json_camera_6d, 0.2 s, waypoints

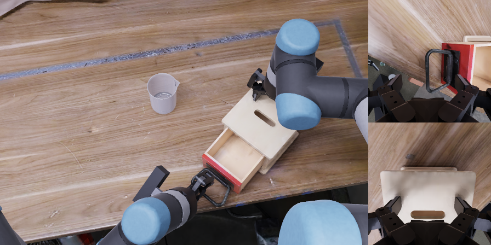R 210 -33 1117, 0 43 90, 75 59 -28, 85. L 32 169 1078, 36 -1 93, 56 -80 -22, 85. Camera 1117, 0 -43 -90
{"right": {"position": [0.210, -0.033, 1.117], "rotation": [0.659, -0.680, 0.322, 0.752, 0.595, -0.284], "gripper": 0.085}, "left": {"position": [0.032, 0.169, 1.078], "rotation": [-0.746, -0.605, 0.278, 0.563, -0.796, -0.222], "gripper": 0.085}}

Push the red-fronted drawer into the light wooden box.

{"right": {"position": [0.209, -0.033, 1.117], "rotation": [0.655, -0.682, 0.325, 0.756, 0.590, -0.283], "gripper": 0.085}, "left": {"position": [0.032, 0.174, 1.078], "rotation": [-0.751, -0.597, 0.282, 0.556, -0.802, -0.218], "gripper": 0.085}}
